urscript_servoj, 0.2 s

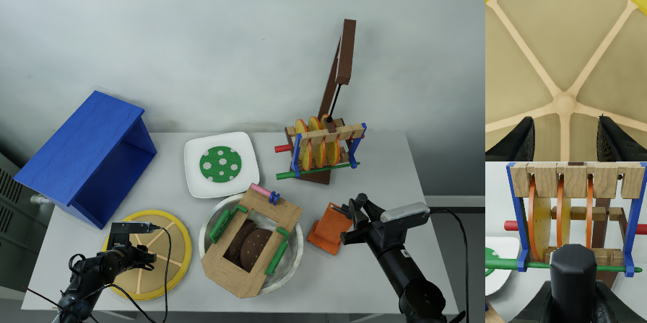R joints -9 44 -28 82 21 -88, 283 -249 283, 94 24 -26, 25 -97 1, 20. L joints 2 66 -25 -11 28 11, 233 287 87, 42 -2 -91, -4 -100 0, 35. Camera -2 -11 944, 51 2 -86, 0 -100 -2
servoj([-0.1544, 0.7701, -0.4828, 1.4250, 0.3736, -1.5311]) # right
rq_move(204) # right
servoj([0.0312, 1.1433, -0.4417, -0.1873, 0.4912, 0.1971]) # left
rq_move(166) # left

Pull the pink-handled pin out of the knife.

servoj([-0.1603, 0.7861, -0.4722, 1.4502, 0.3772, -1.5530]) # right
rq_move(255) # right
rq_move(164) # left
